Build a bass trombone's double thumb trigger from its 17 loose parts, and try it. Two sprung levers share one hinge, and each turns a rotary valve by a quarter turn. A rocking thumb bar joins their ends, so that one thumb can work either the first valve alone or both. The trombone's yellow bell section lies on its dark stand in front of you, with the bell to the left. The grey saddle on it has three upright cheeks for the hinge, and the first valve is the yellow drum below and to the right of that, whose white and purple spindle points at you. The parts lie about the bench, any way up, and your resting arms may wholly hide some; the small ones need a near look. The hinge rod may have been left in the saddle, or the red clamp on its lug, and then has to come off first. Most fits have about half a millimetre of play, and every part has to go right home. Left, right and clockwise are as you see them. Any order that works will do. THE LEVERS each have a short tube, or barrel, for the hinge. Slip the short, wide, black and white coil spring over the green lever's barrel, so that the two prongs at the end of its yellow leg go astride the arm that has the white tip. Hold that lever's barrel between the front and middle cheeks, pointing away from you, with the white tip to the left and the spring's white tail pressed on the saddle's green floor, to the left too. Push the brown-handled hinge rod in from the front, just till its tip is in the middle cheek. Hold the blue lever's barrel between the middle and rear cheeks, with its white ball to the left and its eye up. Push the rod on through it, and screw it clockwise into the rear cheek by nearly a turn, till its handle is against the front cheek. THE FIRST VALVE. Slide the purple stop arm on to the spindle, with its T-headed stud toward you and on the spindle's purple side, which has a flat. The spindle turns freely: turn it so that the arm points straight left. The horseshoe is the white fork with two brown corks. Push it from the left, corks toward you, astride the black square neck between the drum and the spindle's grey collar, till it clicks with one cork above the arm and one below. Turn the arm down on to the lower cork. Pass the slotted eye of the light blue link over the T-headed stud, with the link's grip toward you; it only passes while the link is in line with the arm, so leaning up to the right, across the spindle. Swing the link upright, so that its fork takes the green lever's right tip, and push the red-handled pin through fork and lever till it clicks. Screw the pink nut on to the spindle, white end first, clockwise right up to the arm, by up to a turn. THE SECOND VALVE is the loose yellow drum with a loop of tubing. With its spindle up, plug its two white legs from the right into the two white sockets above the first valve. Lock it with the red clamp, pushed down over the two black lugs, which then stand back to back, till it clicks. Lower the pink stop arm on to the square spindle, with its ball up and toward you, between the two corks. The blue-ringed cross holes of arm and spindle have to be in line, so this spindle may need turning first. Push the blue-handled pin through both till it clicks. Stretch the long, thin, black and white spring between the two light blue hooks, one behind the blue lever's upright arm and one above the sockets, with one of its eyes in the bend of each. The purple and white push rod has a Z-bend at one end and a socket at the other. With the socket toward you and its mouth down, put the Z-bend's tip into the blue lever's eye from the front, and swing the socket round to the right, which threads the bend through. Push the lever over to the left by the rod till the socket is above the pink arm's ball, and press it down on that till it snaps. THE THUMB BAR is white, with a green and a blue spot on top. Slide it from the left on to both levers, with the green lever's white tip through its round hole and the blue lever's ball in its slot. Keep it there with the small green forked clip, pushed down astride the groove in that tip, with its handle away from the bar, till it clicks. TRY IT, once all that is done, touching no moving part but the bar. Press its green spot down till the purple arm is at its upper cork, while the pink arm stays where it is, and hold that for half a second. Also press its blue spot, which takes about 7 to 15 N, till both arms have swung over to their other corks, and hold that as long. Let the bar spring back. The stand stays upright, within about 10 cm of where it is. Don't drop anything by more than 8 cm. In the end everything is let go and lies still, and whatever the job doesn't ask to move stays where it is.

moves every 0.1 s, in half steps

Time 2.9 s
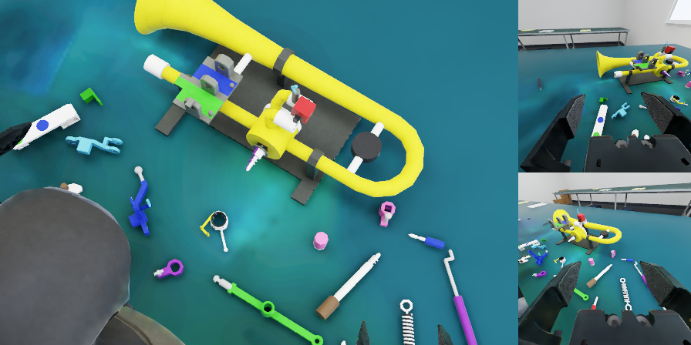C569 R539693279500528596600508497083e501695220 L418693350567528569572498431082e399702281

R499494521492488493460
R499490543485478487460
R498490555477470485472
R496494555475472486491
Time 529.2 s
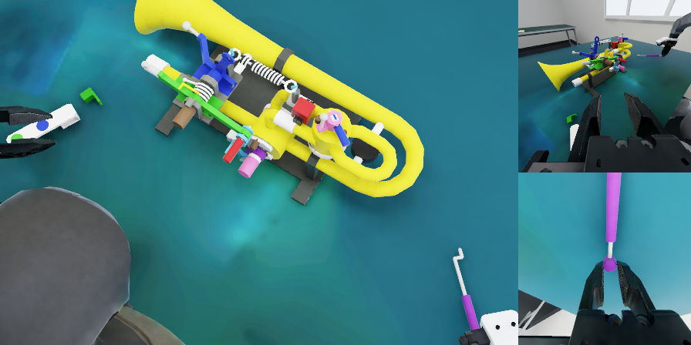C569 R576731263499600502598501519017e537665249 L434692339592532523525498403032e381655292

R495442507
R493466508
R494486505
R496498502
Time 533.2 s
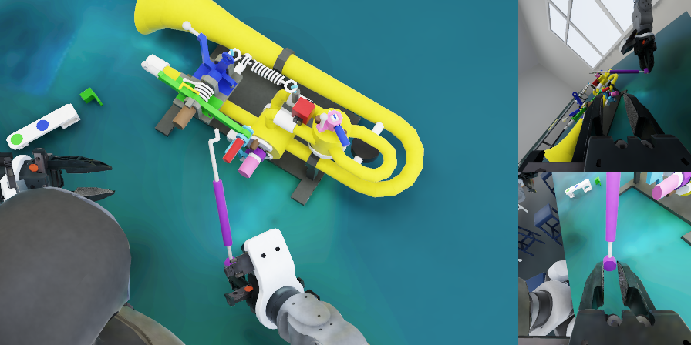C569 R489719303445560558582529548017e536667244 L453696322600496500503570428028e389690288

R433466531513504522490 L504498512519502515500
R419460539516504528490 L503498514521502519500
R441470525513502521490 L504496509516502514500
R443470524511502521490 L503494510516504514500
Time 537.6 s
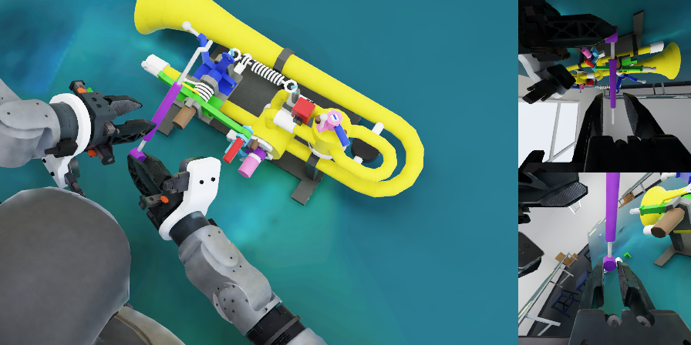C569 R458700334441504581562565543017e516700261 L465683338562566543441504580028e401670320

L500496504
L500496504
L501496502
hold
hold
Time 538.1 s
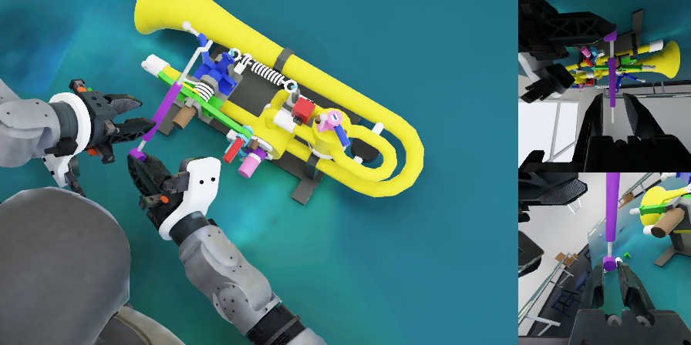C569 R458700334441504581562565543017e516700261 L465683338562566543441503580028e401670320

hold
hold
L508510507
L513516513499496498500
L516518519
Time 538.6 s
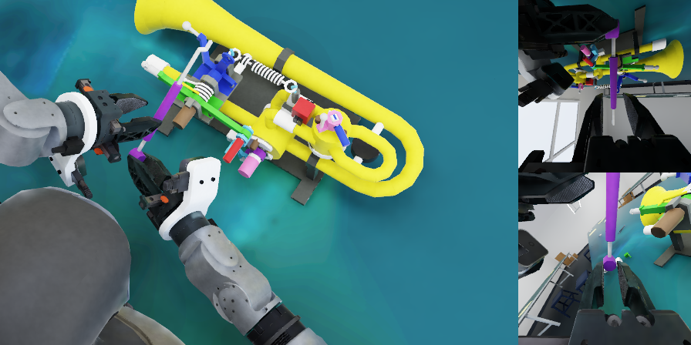C569 R458700334441504581562565543017e516700261 L467684339562565544440504580028e403671320

L511518517
L506514513498496501500
L504512509
L508512507
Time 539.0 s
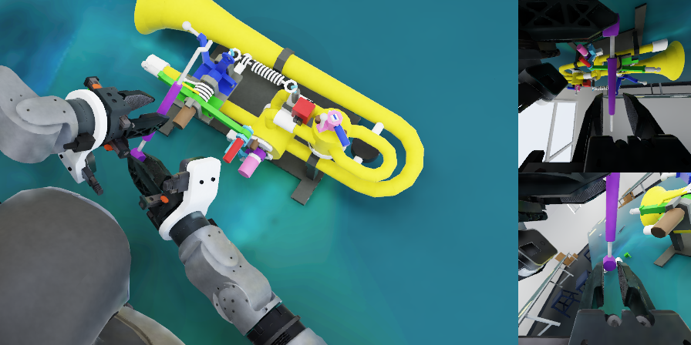C569 R458700334441504581562565543017e516700261 L468686342561565545438504579028e405673321

L511512508
L511512508
L507510505
L504504503
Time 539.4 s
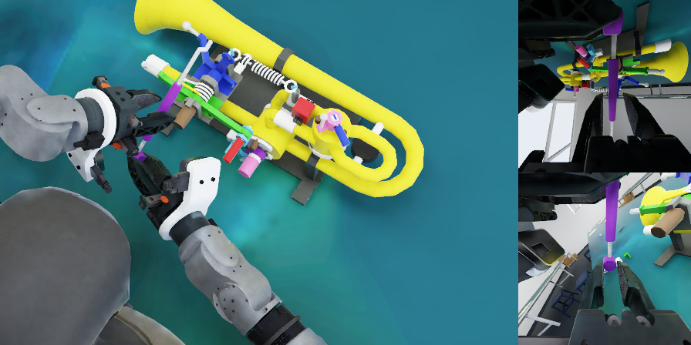C569 R458700334441504581562565543017e516700261 L470688343561565545438504578028e406675322

hold
L500502500500502500473
L500502500500502500473
L498500501500500500487
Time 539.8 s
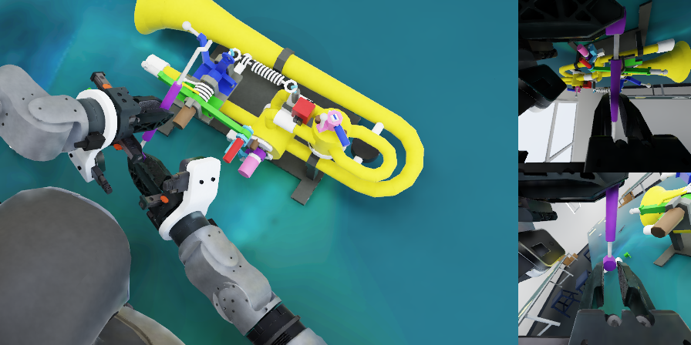C569 R458700334441504581563565543017e516700262 L470688342562565543439505579010e407675322

L497500504500498500491
L496500502500498500491
L496500502500498500491
hold
hold
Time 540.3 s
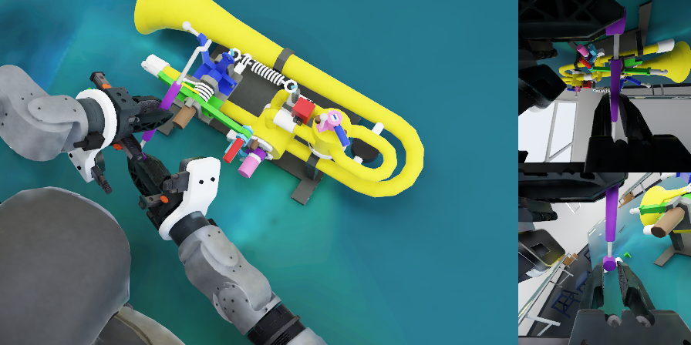C569 R458700334441504581563565543017e516700262 L470688342562565544439505579010e407675322

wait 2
R500498500500500500514
R500500500500500500510
R500500500500500500507
L506500495
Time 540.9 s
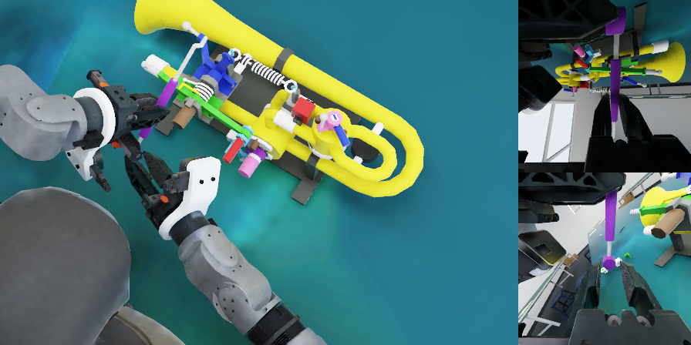C569 R458700334441503581562565543026e516700262 L469688343560565546437504578010e406675322

L506500495
L505500497
L504500498
hold
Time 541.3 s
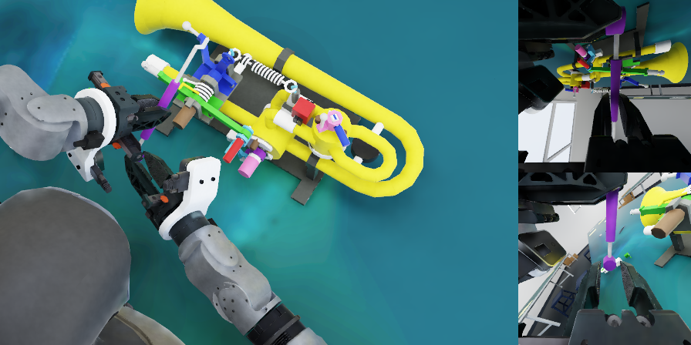C569 R458700334441503581562565543026e516700261 L470688343561565545438505578010e406675322

hold
hold
R510500484
R522500469
R546486477503502501500
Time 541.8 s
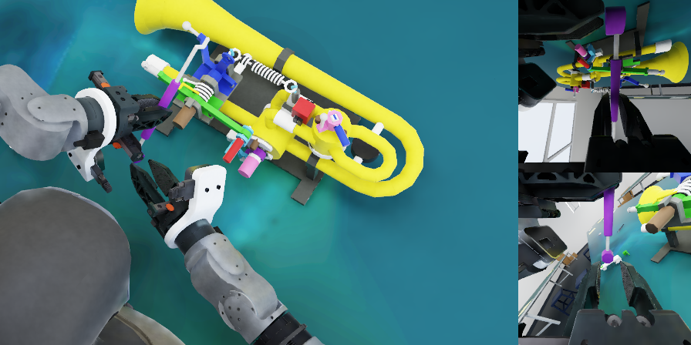C569 R461701331441505581563565543026e519698258 L470688343561565545438505578010e406675322

R562470494508506503500
R557468503507506505500
R559470506507508505500 L503496501492502493491
R568468511506510504500 L504494503482504487491
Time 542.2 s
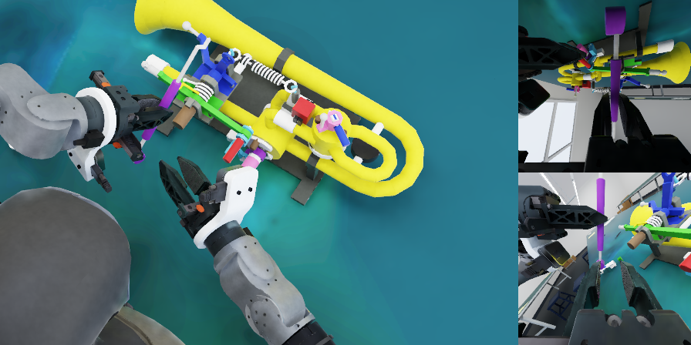C569 R472696331444501583565563543026e524694254 L470688343563565542439508579010e407675322

R578468512506512504500 L503492505476504483491
R581472509508512503500 L501492506474504484491
R584476503508512503500e515480468 L502492504473504482491
R587480504508512503500e512482467 L503490501473506482491
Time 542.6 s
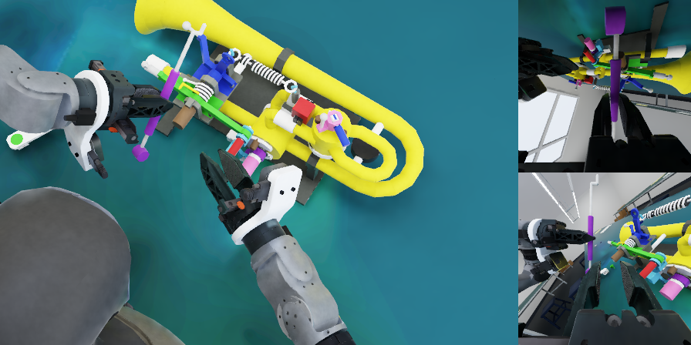C569 R485692331449497586567561542026e528689250 L471686344570564531442526577010e407676322

R589482498509512500500 L504490500474506479491
R589484494508512498500 L503490501474506479491
R589486489508512498500 L504488503475506481491e496494500
R589484485511510499500 L502488504473506482491e494488501
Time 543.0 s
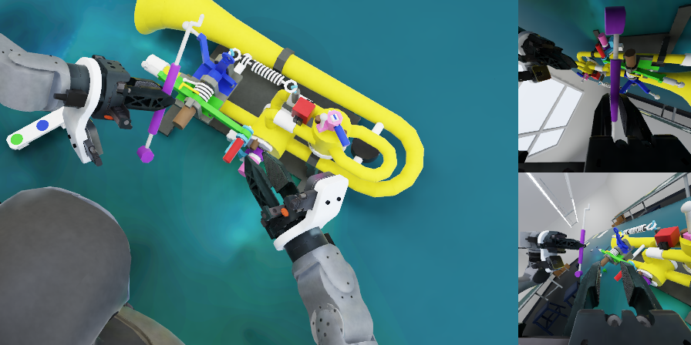C569 R499690329453494588570558541026e530685244 L472685345578559519449544574010e407676322

R591488481511512499500 L502490504474504484491
R592488478510512497500 L502492504474504484491
R589490473512512496500 L503488501472506485491
R589492467513510496500e492496470 L506486499470508484491
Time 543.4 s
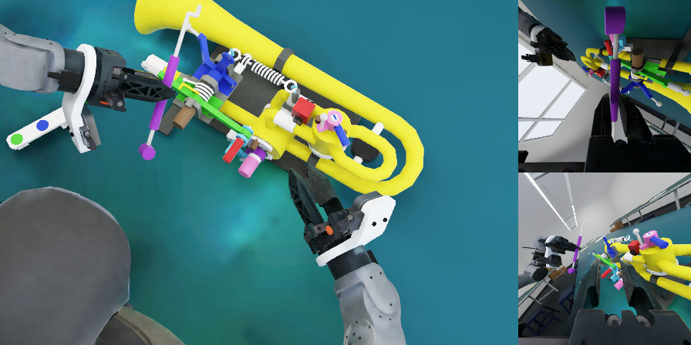C569 R513690324457489590572555541026e531681239 L472683346584554508455560566010e408674322

R577494470512510496500e489504474 L507488496472508485491
R573496468512508492500 L510486488466508490491e502472508
R572500464511508490500 L513482482461510493491e504458512
R555502475507508492500 L516480479455510500491
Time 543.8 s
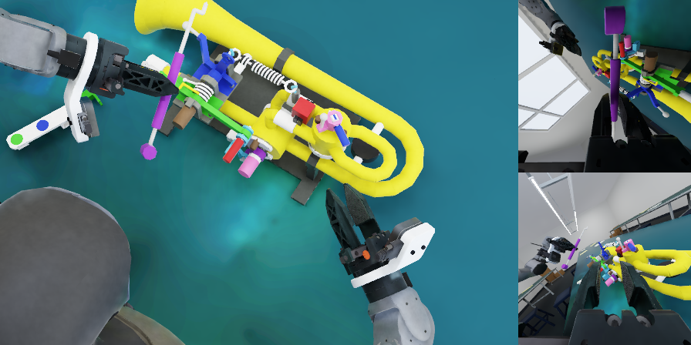C569 R523690318460484590575552542026e530681235 L474680344586551494461574555010e410669324

R532498488504506494500 L520486472451510505491
R516496496 L517490467452510511491
R513498498 L515494463451508513491
R513498498 L507516452453500513491
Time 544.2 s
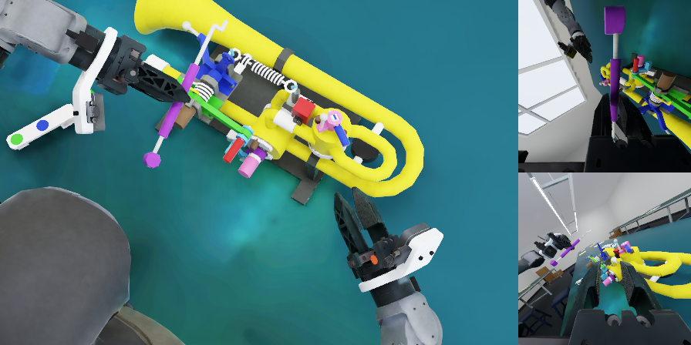C569 R525690318460484590575550542026e530681235 L477679339582552476457583535010e413662326

R513500498 L502534441455490509491
R511500499 L501528453469490504491
R507500501 L500524460481490485491
R504500500 L490530471488484468491
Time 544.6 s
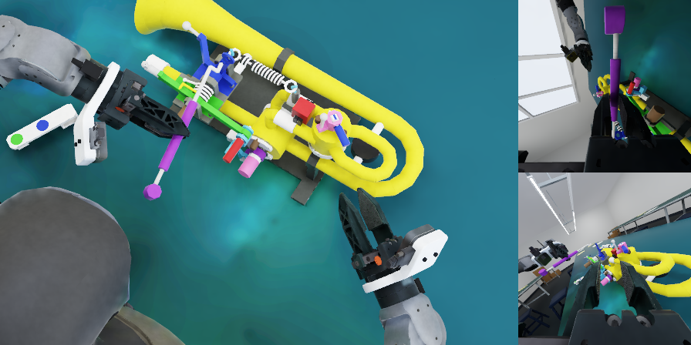C569 R526690318461484591577549541026e530680235 L476687331583547471455588514010e405665323

L482534482497480459491
L488514490505484453491
L498490496501488453491
L506476499493492454491
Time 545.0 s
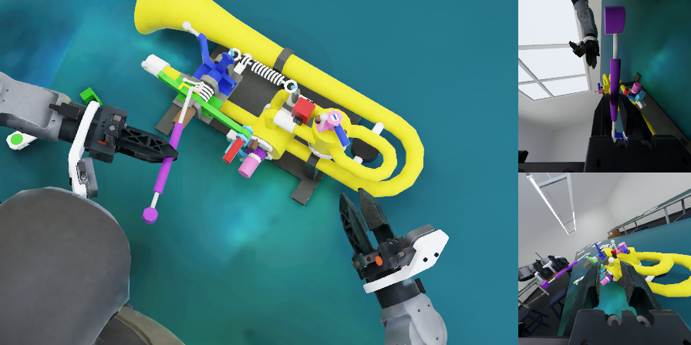C569 R527690318461484591577549541026e530681235 L474692327595524478477597507010e397673316

L519460502482498460491
Re495508498 L522458504479502468491
Re495510498 L518462504479504477491
L513476509486502485491
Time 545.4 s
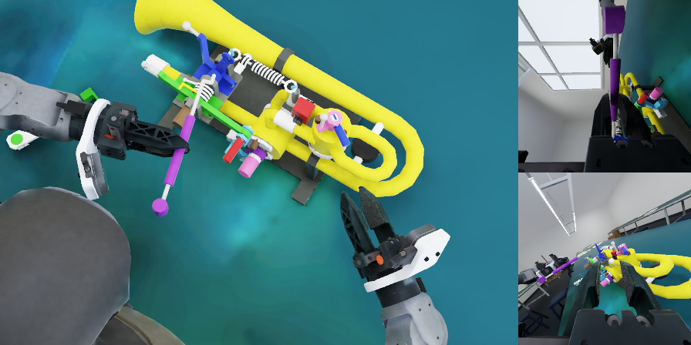C569 R527689318461484591577549541026e529681235 L478687328597505477494600497010e400678317

L511488513492500493491
L510494515496500496491
L506496513
L505498511
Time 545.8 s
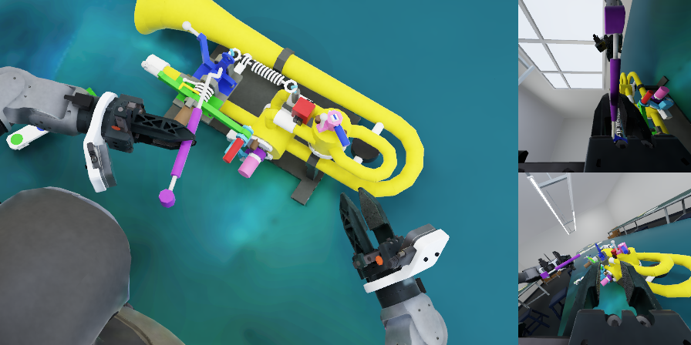C569 R527690318461484591577549541026e529681235 L479686331597503477495600494010e403679318

L505498511
L507496510
L506496508
L502496504
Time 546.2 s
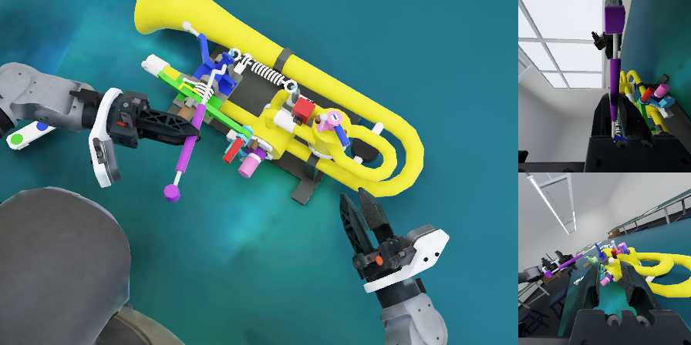C569 R527690318461484591577549541026e529682235 L481687333597503477495600494010e405679319

L501494502
L500492500
L500492500
L499490498
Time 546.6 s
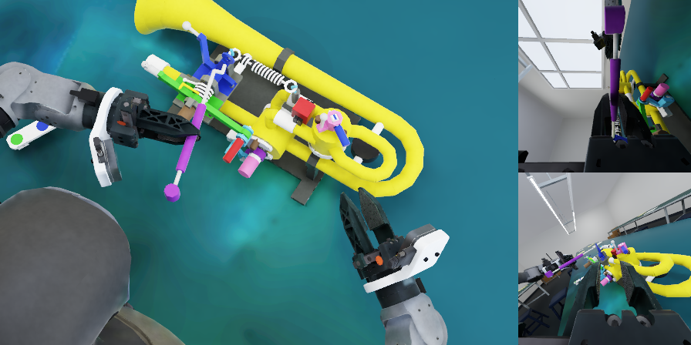C569 R527690318461484591577549541026e529682235 L481688333597504477495600494010e406679320

L499490498
L502490499
L500492500
L500494500
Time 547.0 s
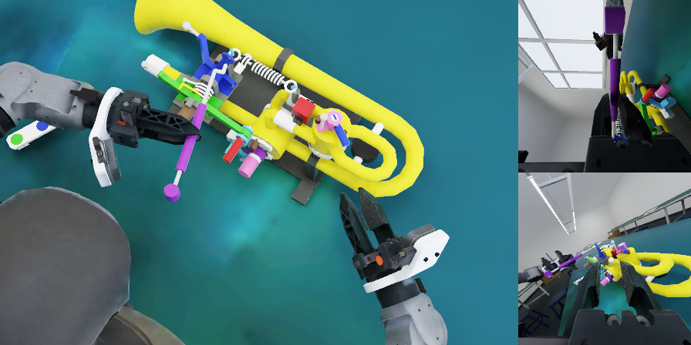C569 R527690318461484591577549541026e529682235 L481687332597502476496600494010e406679320

L500496500
hold
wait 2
L501502502496498497491
L502502504
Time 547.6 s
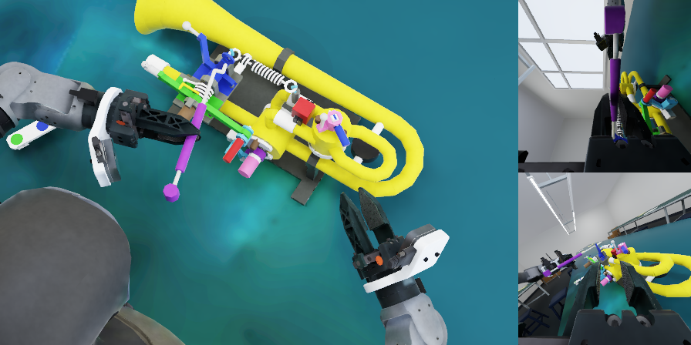C569 R527690318461484591577549541026e529682235 L481686332597501476497600493010e406679320

L504502507
L504504509
L505504511
L504506509
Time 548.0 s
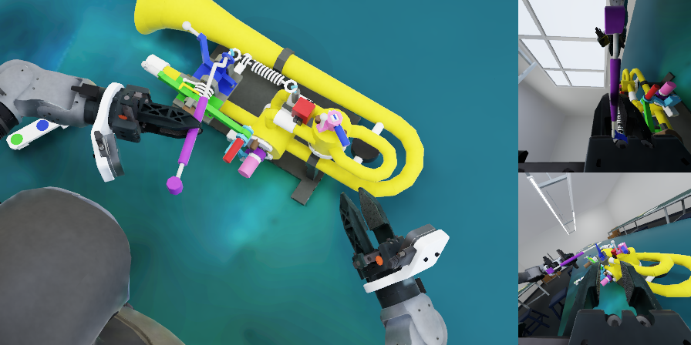C569 R527690318461484591577549541026e529682235 L481686335597500478498600492010e407680320

L504506509
L503506510
L503504510
L504506512
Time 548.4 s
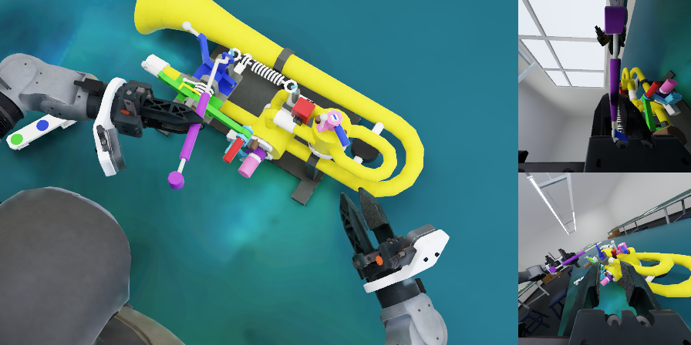C569 R527690318461484591577549541026e529682235 L482686336597500477498600492010e409679321

L504504507
L502504504
L500504500
L502504499
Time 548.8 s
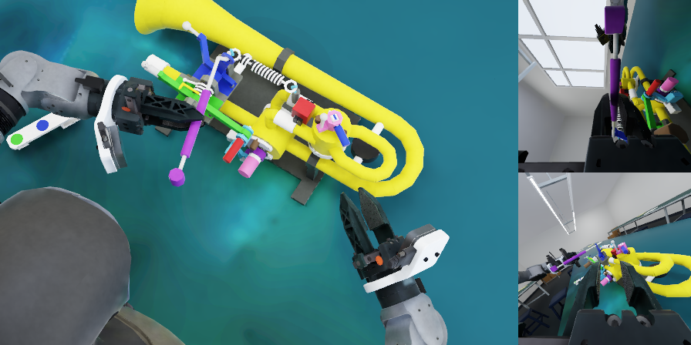C569 R527690318461484591577549541026e529682235 L482686337597500477498600492010e410679322

L502504499
L502504499
L501504497
hold
hold
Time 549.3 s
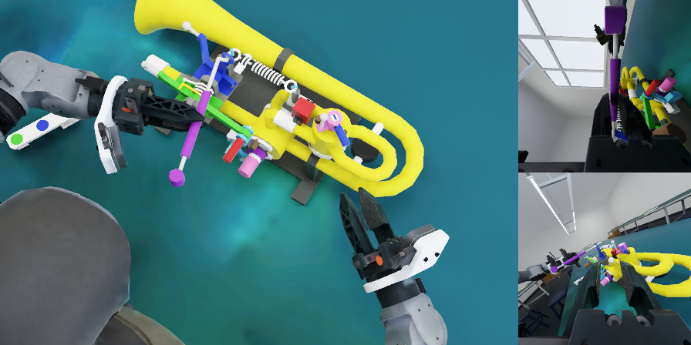C569 R527690318461484591577549541026e529682235 L482687337597500477498600492010e410680321

hold
L513502498501488497491
L523500497500476496491
L530496498500466496491
L531496500500464500491
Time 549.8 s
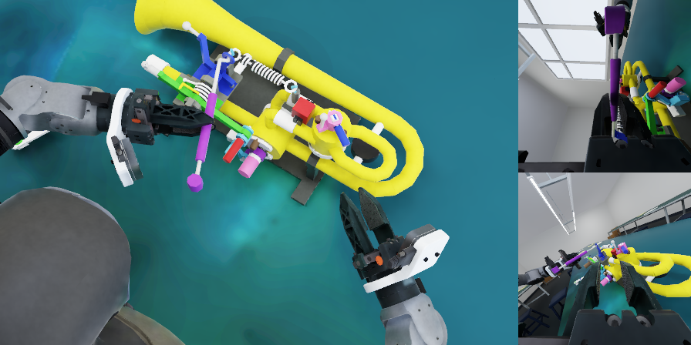C569 R527690318461484591577549541026e529682235 L486687336600498491501600492010e406683318

L530496503500464500491
L531496504500464500491
L530496507500464500491
L530498507502464499491
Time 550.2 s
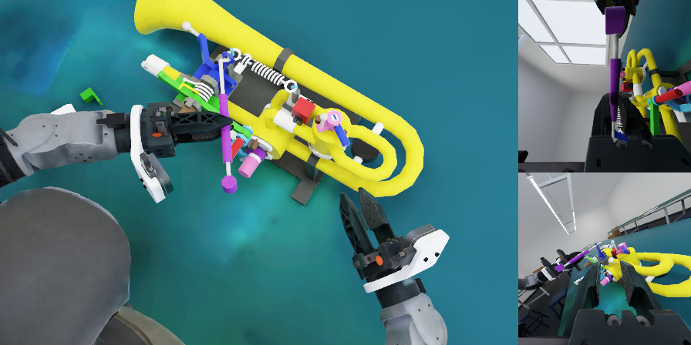C569 R527690318461484591577549541026e529682235 L492687337599498512503600492010e404688313

L529498508502464499491
L527498509503466501491
L525500510501464502491
L523502511501464502491
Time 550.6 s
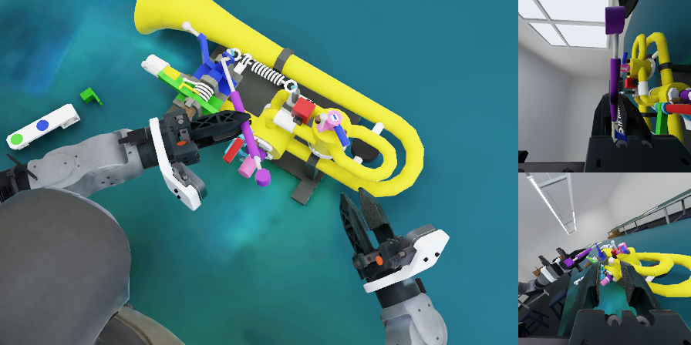C569 R527690318461484591577549541026e529682235 L498686339594498533505600492010e409695311

L523500511503464501491
L521502512503466501491
L522502513503464501491
L523500515503464501491
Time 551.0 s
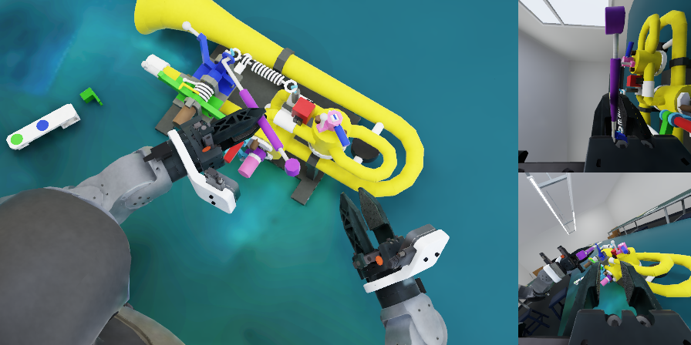C569 R527690318461484591577549541026e529682235 L503687341586498552506600493010e419700308

L521500519504464503491
L519502520504466503491
L512500523504464503491
L504500527504464503491
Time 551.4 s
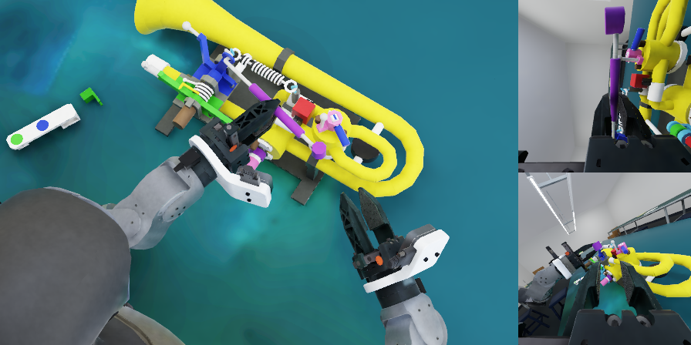C569 R527690318461484591577549541026e529682235 L507687345573499568507600495010e430702306

L496498531504466503491
L489498532503470501491
L485496532503472501491
L485498528503476501491
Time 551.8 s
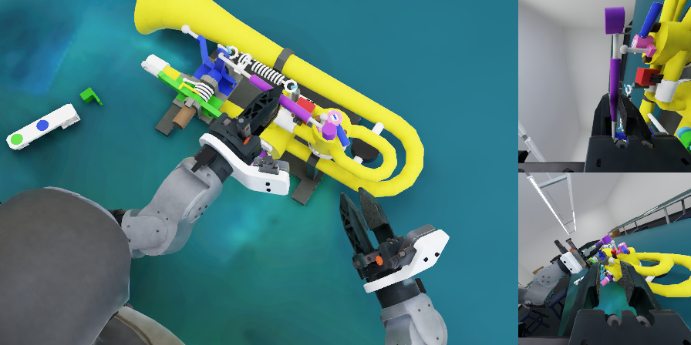C569 R527690318461484591577549541026e529682235 L507687350563499578506600496010e437702305

L484498526502478499491
L483498524502480499491
L484498521502482499491
L484498521502482499491
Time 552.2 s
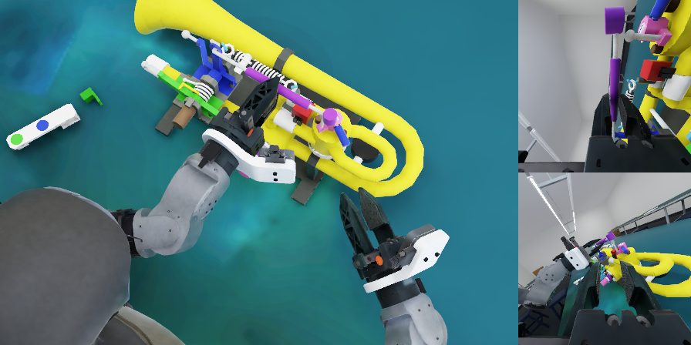C569 R527690318461484591577549541026e529682235 L506686353556499583506600497010e440701304

L486498516502486499491
L487498511500490500491
L489498505500494500491
L492498502
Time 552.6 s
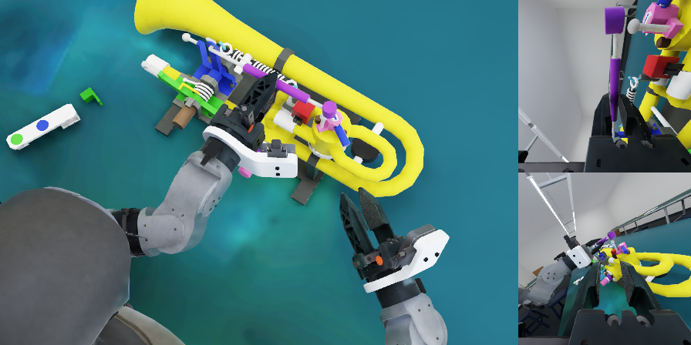C569 R527690318461484591577549541026e529682235 L506686355553499585506600497010e441701304

L492498502
L492498502
L494498501
L496498500
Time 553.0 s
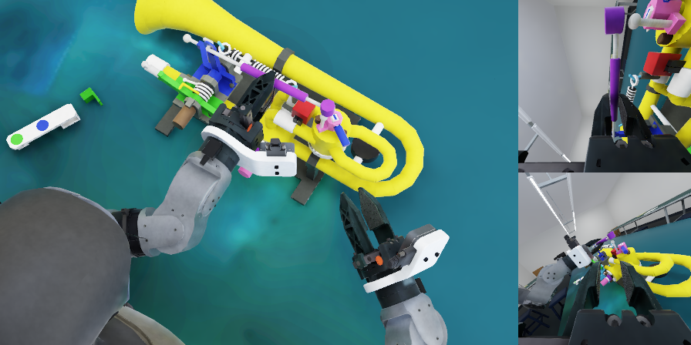C569 R527690318461484591577549541026e529682235 L505686355552499586506600497010e441701304

hold
hold
hold
L499500498500502500491
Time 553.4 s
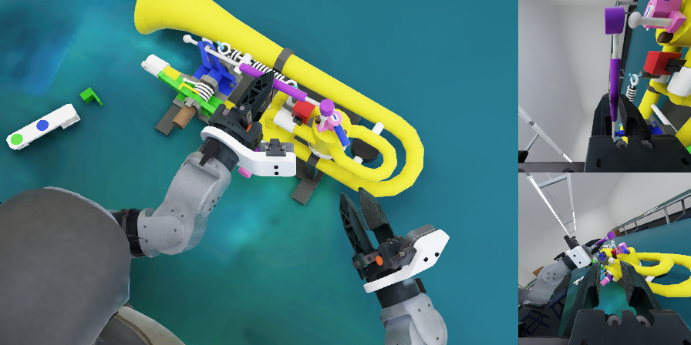C569 R527690318461484591577549541026e529682235 L505686355551499586506600498010e441701304

L498502496500504500491
L498502496
hold
hold
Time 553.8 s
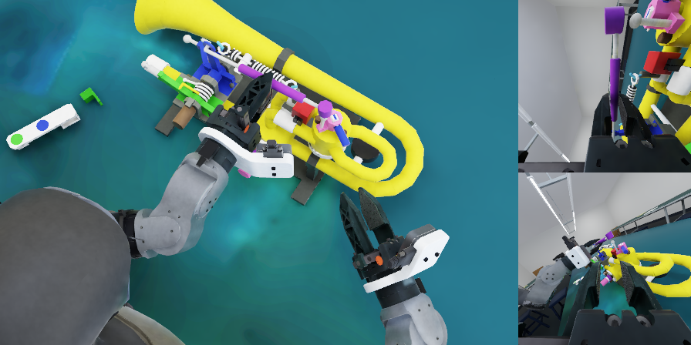C569 R527690318461484591577549541026e529682235 L504686354552498585507600498010e440701304

hold
hold
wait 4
L499502498
L499508498501500506491
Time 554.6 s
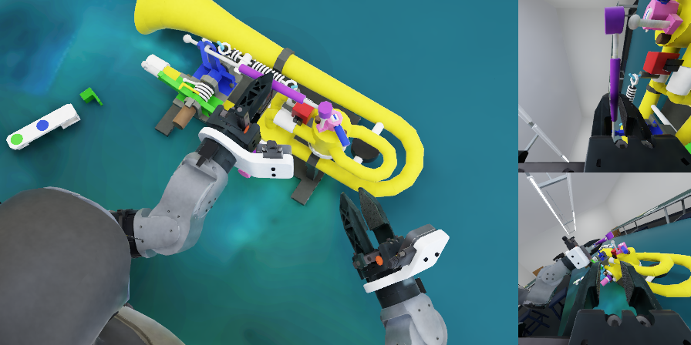C569 R527690318461484591577549541026e529682235 L504686354553498585506600498010e440701304

L499512498504500509491
L499516498506500513491
L500516500506500513491
L498518501503500510491
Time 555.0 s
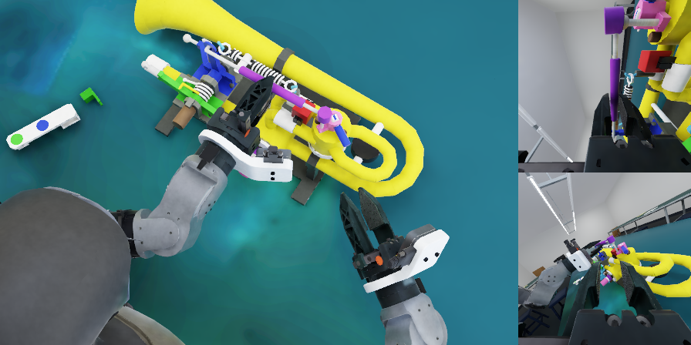C569 R527690318461484591577549541026e529682235 L504688354553498585502600501010e439702304

L498522501498500510491
L498528501496500509491
L496532502494500510491
L496534502491498509491
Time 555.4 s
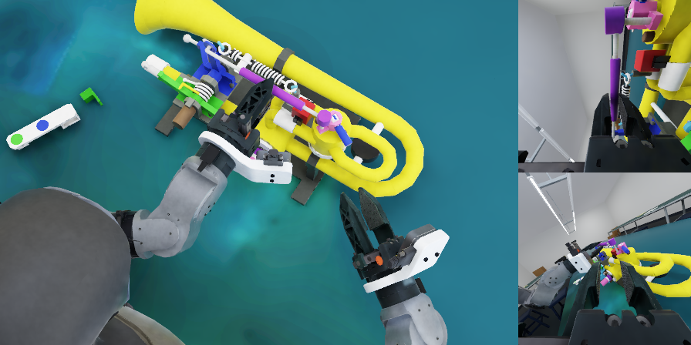C569 R527690318461484591577549541026e529682235 L504689354554498584500600502011e438702304

L496534502490498507491
L496532502490498507491
L495532503491498509491
L495532503491498509491
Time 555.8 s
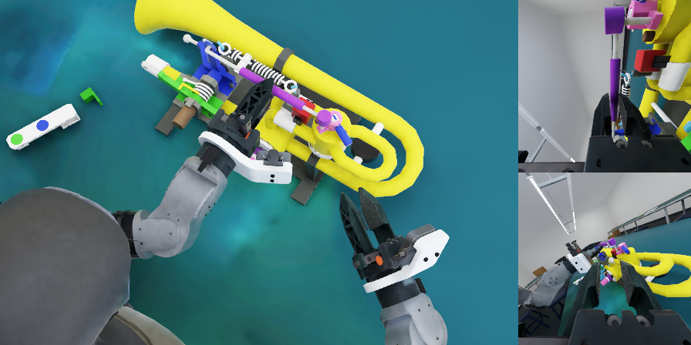C569 R527690318461484591577549541026e529682235 L504689354554497584500600503011e438702304

L496530500490498507491
L496532500490498507491
L496532502490498507491
L496532502490498507491
L496532502490498507491
L498516501496498504491
L500502500500498500491
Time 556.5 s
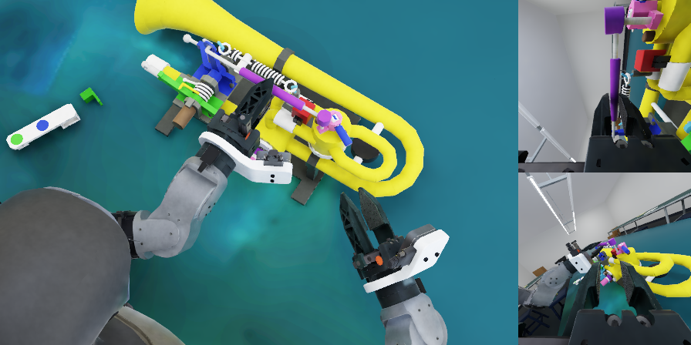C569 R527690318461484591577549541026e529682235 L504689354554497584500600503011e438702304

L498504501498498501514
L498506501498500501510
L498506501498500501506
L504500498
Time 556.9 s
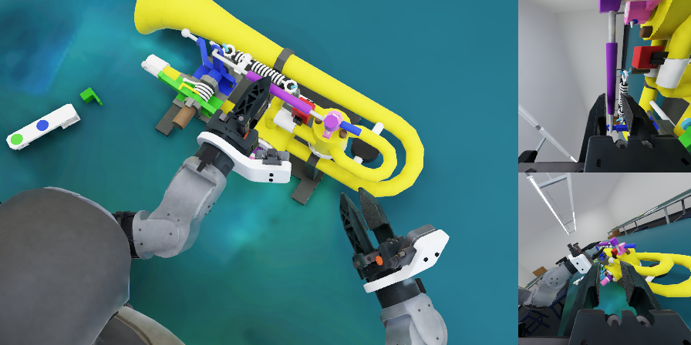C569 R527690318461484591577549541026e529682235 L504690354552498585500600502020e438702304

L505502497
L505500497
L505500497
L505500497
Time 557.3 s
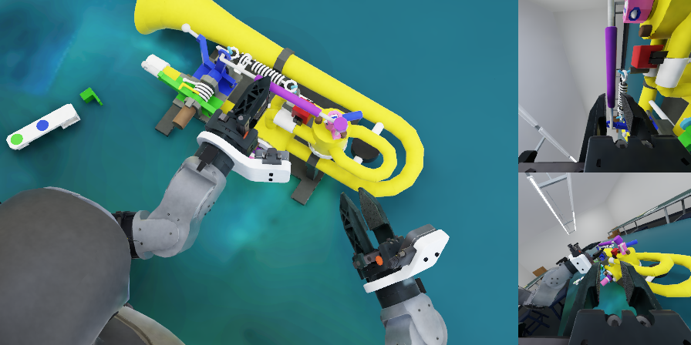C569 R527690318461484591577549541026e529682235 L504690355552499585500600502020e438702304

L504500498
L504500498
L503500496
hold
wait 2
